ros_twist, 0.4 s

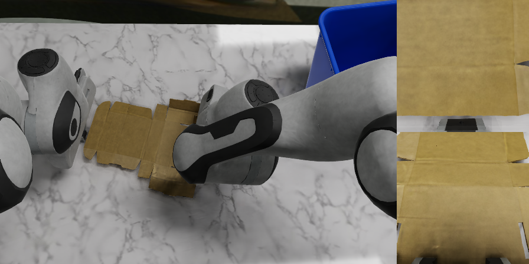R 512 50 15, 8 43 -90, 98 -19 -1, 36. L 540 298 11, -1 -4 -100, -98 18 1, 0. Camera 91 36 958, 43 0 -90, 0 -100 0

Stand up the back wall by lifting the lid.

right_twist: {linear: {x: 0.001, y: 0.000, z: -0.007}, angular: {x: 0.00, y: 0.00, z: 0.00}}
right_gripper: {position: 0.036}
left_twist: {linear: {x: -0.002, y: -0.003, z: 0.010}, angular: {x: 0.00, y: 0.00, z: 0.00}}
left_gripper: {position: 0.000}
